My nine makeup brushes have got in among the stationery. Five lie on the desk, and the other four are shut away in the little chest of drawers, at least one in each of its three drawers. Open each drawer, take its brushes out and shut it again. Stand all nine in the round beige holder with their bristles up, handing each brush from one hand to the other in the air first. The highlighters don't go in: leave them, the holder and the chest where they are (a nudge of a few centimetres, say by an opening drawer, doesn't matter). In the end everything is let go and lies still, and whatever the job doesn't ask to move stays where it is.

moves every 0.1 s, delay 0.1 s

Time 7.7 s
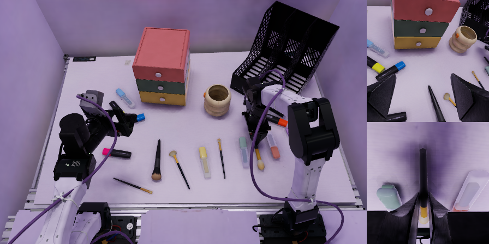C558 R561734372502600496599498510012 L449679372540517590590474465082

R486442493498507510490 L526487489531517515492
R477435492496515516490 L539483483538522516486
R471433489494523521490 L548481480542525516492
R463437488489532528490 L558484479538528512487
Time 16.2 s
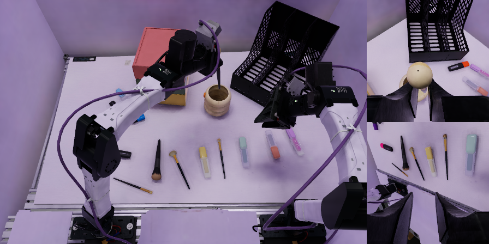C558 R554681362443571542577564496033 L526662412570528566571486431013

R550477529559500460500 L502533528488492503490
R549473527558503460500 L505535519493496501490
R544473524551505464500 L502531508495498501490
R539473521545507468500 L501525505496499500490
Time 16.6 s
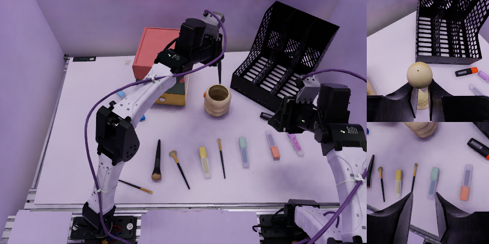C558 R564678362462555574592530525033 L528669422564536567576482437013

R530478519533506477500 L501519503497499500490
R523484517523506484500 L500517503497499500490
R517486517515505490500 L500513501
R514487518511504493500 L500511500
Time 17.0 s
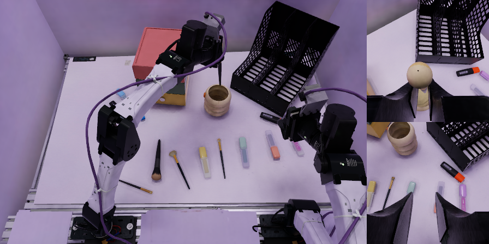C558 R570675361472538588596505528033 L528671422564537567576482437013

R508492514506502496500 L500511500
R503495511504500498500 L500511500
R504495510503500498500 L500511500
R504495510503501498500 L501511500
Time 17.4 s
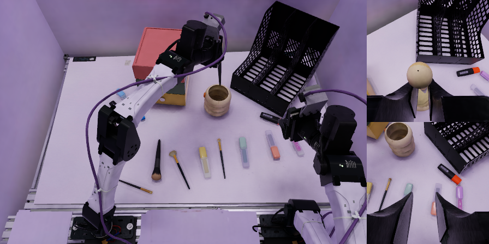C558 R570675362473537589596503528033 L528671423564537567576482438013

R505494511503501498500 L500511500
R505494511504501498500 L500509500
R506494511504502498500 L500508500
R505494511504501498500 L500507500
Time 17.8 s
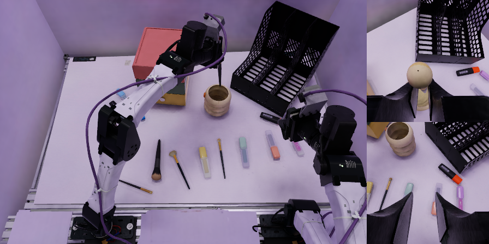C558 R570675362472537589596503529033 L528672422564538567576481438013

R505494511504501498500 L500507500
R506494512503502498500 L500506500
R505494511503501498500 L500505500
R505494511504501498500 L500506500
R506494511504502498500 L500505500
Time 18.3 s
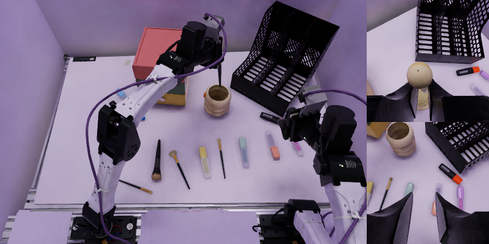C558 R570675361472537589596503529033 L528672422564538567576481438013

R506494511504502498500 L501504500
R506494512504502498500 L500503500
R506494512504502498500 L500503500
R506494512504502498500 L500503500
R506494512504502498500 L500502500
R507494512504502498500 L500502500
R506494512504502498500
R506494511504502498500
R506494511504502498500 L500496500503501498490
R506494512504502498500 L500490500506501496490
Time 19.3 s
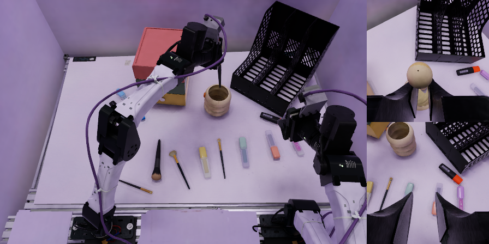C558 R570675361472537589596503529033 L528673422564538567576481438013

R506494512504502498500 L498501499506501496490
R506494512504502498500 L497502498507500496490
R507494512504502498500 L496503495508500495490
R507494512504502498500 L498500495509499494490
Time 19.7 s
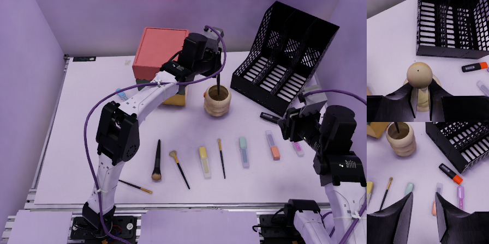C558 R570675361472537589596503529033 L528686422563541566577480439013

R506494512504502498500 L501499493509499494490
R505493511504502498500 L505499492509500494490
R505493511504502498500 L505500492507500495490
R507494512504502498500 L507502491506501496490
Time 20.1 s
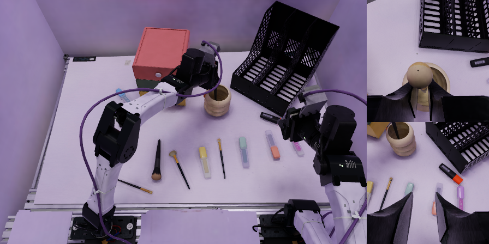C558 R570675361472537589596503529033 L526698420562541567577481440013

R507494512504502498500 L508499491505501496490
R507494512504502498500 L508499492505501497490
R505493511504502498500 L506497494503501497490
R505493511504502498500 L505497495502501498490
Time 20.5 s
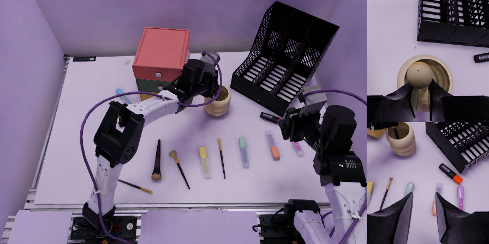C558 R570675361472537589596503529033 L527705418563540567577481439013

R506494511504502498500 L504495496
R507494512504502498500 L503495495
R507494512504502498500 L503496496501501500514
R506494512504502498500 L502496496501501500513
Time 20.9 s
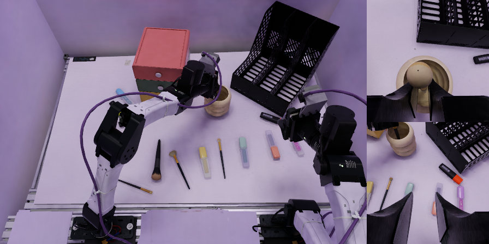C558 R570675361472537589596503529033 L527705418563539567577481439013

R506493511504502498500 L502496496501501500512
R506494511504502498500 L503495496
R506494512504502498500 L501487494
R506494512504502498500 L500479491502501499500
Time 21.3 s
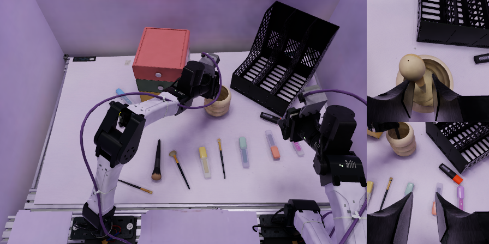C558 R570675361472537589596503529033 L527706418563539567577481439024

R506494512504502498500 L495477486
R506494512504502498500 L490474480501501499500
R506493512504502498500 L482468472500502500500
R506493511504502498500 L476463467498502501500
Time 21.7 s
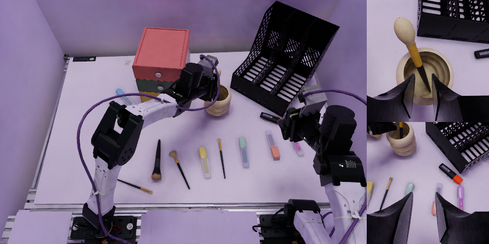C558 R570675361472537589596503529033 L525706415563541567577481439024

R505493511504502498500 L465469458492500504500
R505493511504502498500 L457479452486498507500
R505493511504502498500 L446493443475494511506
R506493511504502498500 L436505438467490516506
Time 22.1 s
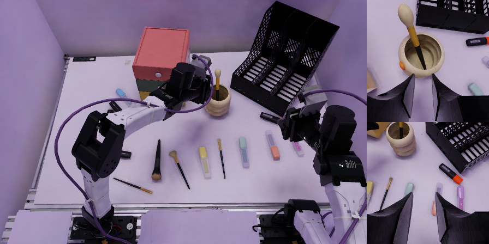C558 R570675361472537589596503529033 L516697404561545565578480441025

R507493511504502498500 L426517432458484521510
R506494510504502498500 L421525426452481525506
R505494509504502498500 L421528425448478528510
R505494508504502498500 L421525427448477529507
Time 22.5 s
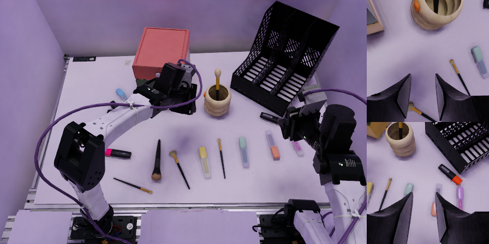C558 R570675362472537589596503529033 L499701387544575550588476460036

R505494508503502498500 L425523432452476529510
R505495508503501498500 L429527434453477529506
R504495508503501498500 L439532441459480526507
R504495508503501499500 L449530450466484522500
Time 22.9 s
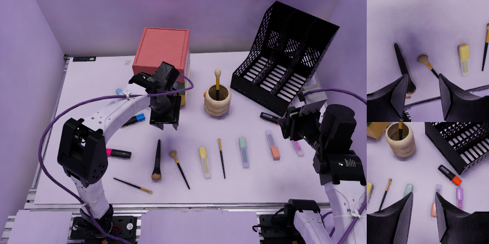C558 R570675362472536589596502529033 L480709373515597520599487489047

R504494508503502499500 L464524466478489515500
R504494507503502499500 L475523476485492510500
R504494507503502499500 L483518481489496507500
R505494507503502499500 L489514486492498505500
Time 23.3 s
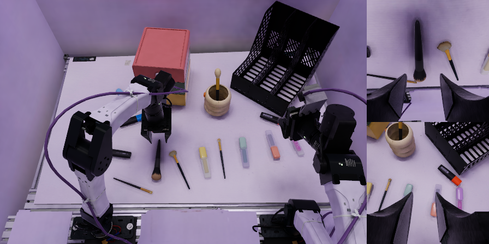C558 R570675362472536589596502529033 L471716365502600502600498501049

R505494507503502499500 L492508490495499504500
R504495507503502499500 L492504490495499504500
R504494507503502499500 L494501492496499503500
R504495507503502499500 L496499494497500502500
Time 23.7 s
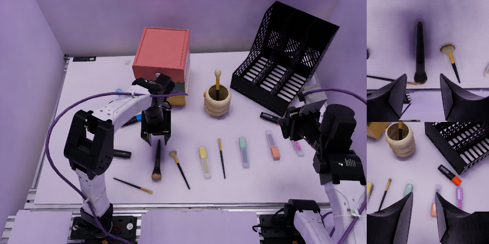C558 R570675362472536589596502529033 L471719365501600501600499502049

R505494507503502499500 L496499494497500502500
R504494507503502499500 L495499493497500502500
R504494507503502499500 L494499492496500502500
R504495507503502499500 L494499490495500503500
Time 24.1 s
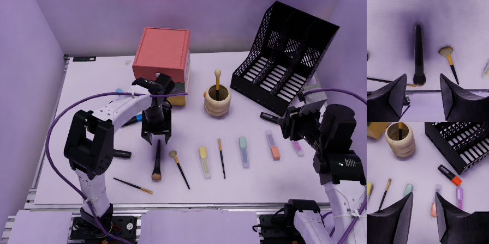C558 R570675362472536589596502529033 L472719366502600503600498502049

R505494507503502499500 L494499489495500503500
R504494507503502499500 L493499489495500503500
R504494507503501499500 L493499489495500503500
R504494507503501499500 L493499489495500503500
R504494507503502499500 L493499489495500503500
R504494507503502499500 L493499489495500503500
R504495507503502499500 L493499489495500503500
R505495507503502499500 L494499490495500503500
R504494507503502499500 L495499493497500502500
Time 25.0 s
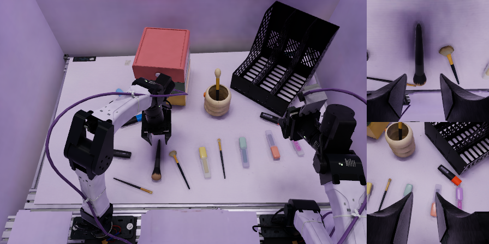C558 R570675362472536589596502529033 L471719365501600502600499502049

R504494507503501499500 L497499496
R504494507503501499500
R504495507503502499500
R504494507503501499500
R504494507503501499500 L499505502501502500500
R504494507503502499500 L499510505502504500500
R503494507503501499500 L500520506503505499500
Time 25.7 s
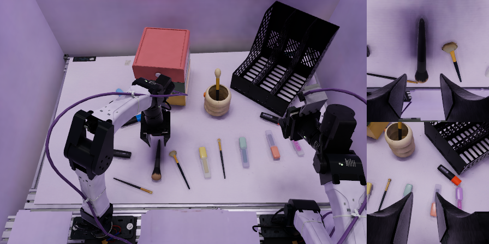C558 R570675362473536589596502529033 L470719364499600499600501502049

R503495507503501499500 L500527508503506499500
R504494507503502499500 L501533508503505499500
R503494507503501499500 L502535508503504499500
R504495507503501499500 L502531507502503499500
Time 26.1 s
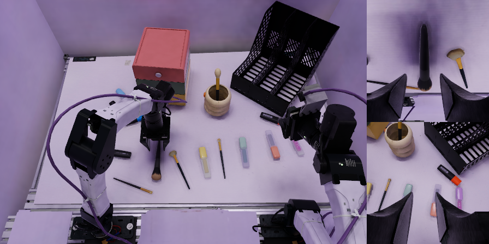C558 R570675362473536589596502529033 L469726363499600498600501499049

R504494507503502499500 L502525507502502498500
R503494507503501499500 L503519508503502498500
R503494507503501499500 L502516507503502498500
R504494507503502499500 L502515506
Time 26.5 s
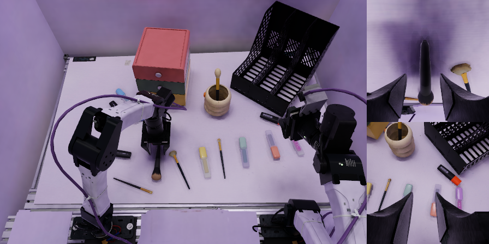C558 R570675362473536589596502529033 L469733363498600498600502498049

R503494507503501499500 L502515505
R504494507503501499500 L502513504501501499500
R504494507503502499500 L501512503
R502488511510498494500 L501512503500501500460
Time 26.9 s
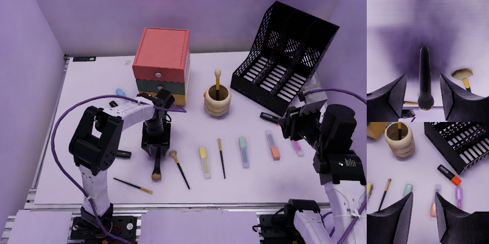C558 R570675362473536589596502529033 L469735363499600499600501498049

R500482515517494490500 L501512503500501500460
R497478514525490483500 L500512503500501501462
R492475511531485478500 L499511502500501501485
R487471505540482471505 L499511502500501501485
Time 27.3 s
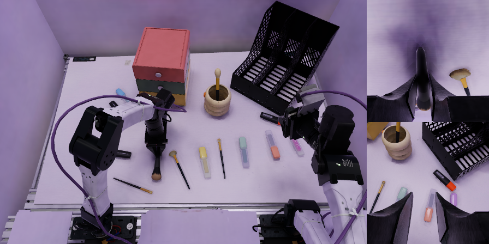C558 R570675365471531591594492533033 L469735363500600499600500498017

R482467502547479466505 L499511502500501501485
R480469498551481463506 L498500500
R481468496554483462500 L496489499499501502490
R478467494554485464500 L496476496
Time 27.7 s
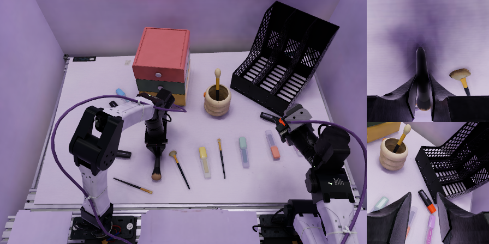C558 R566673363459506591579453539038 L469735363500600499600500498017

R476467492554486467500 L496464495498501501490
R464466490550484474505 L507444495497498494490
R455467488546481480505 L519427498498495487490
R440468486539476488507 L534411501499491476490
